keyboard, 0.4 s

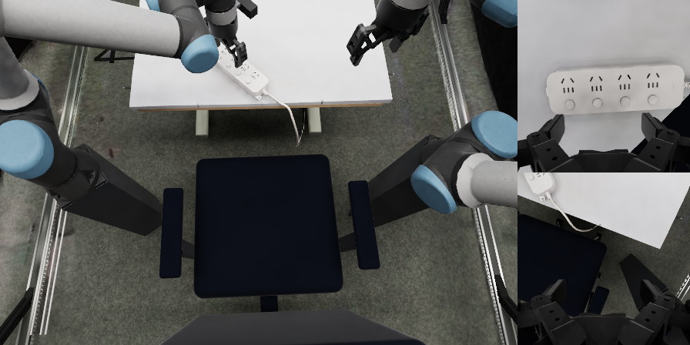R 247 555 434, -1 100 0, 93 1 38, 85. L -83 768 595, 0 100 1, 69 0 -72, 85. Camera 859, 1 95 30, 100 -1 0

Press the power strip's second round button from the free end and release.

L> a1 r1 s1
